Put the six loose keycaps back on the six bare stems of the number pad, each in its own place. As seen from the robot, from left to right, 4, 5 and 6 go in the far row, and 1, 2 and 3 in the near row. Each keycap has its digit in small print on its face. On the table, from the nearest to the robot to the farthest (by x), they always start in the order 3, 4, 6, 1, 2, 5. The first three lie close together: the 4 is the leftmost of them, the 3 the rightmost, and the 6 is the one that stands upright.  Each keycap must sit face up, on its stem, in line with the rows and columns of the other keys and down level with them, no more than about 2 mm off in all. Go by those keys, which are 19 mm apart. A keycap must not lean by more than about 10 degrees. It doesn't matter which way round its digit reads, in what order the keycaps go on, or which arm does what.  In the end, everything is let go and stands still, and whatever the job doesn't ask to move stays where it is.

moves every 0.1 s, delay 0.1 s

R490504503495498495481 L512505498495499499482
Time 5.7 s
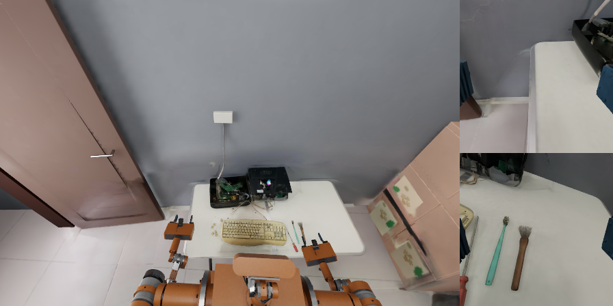C545 R623801373503538593594468510088e638781230 L425798403501537593600502498088e423793260

R479507506491496492482 L524508496491498497482
R469507511485491486491 L541513494481497493491
R463511512479487481500 L552518492471495491500
R464506514479484481500 L555514494468492491500
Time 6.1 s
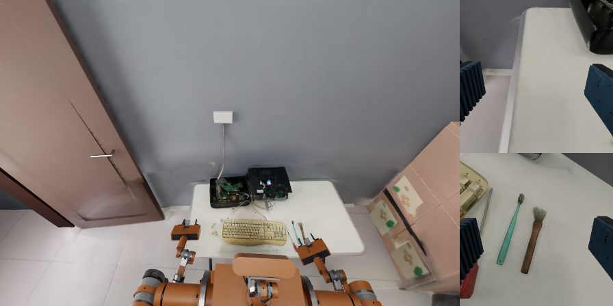C545 R613808375504561579583454532070e636787248 L441808397499565576600496505071e437793272

R466505514478482482500 L554513494467490491500
R468504515478481484500 L557512497467490492500
R469504514478480486500 L557513496466489494500
R469504514478478488500 L552514497473491496500
